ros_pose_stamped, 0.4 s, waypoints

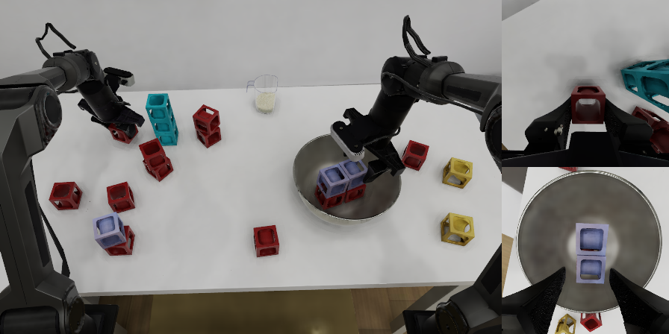R 315 -204 105, -7 15 -99, 92 39 0, 68. L 473 330 42, 15 -6 -99, -36 -93 0, 44. Camera -123 0 695, 59 2 -81, 1 -100 -2
right_pose: {position: {x: 0.3147, y: -0.2043, z: 0.1049}, orientation: {x: -0.549, y: -0.832, z: -0.044, w: 0.069}}
right_gripper: {position: 0.0676}
left_pose: {position: {x: 0.4730, y: 0.3301, z: 0.0416}, orientation: {x: 0.980, y: -0.181, z: 0.078, w: 0.016}}
left_gripper: {position: 0.0445}

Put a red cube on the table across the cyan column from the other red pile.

right_pose: {position: {x: 0.3183, y: -0.2021, z: 0.0802}, orientation: {x: -0.554, y: -0.828, z: -0.048, w: 0.073}}
right_gripper: {position: 0.0675}
left_pose: {position: {x: 0.4761, y: 0.3303, z: 0.0288}, orientation: {x: 0.980, y: -0.177, z: 0.087, w: 0.016}}
left_gripper: {position: 0.0198}
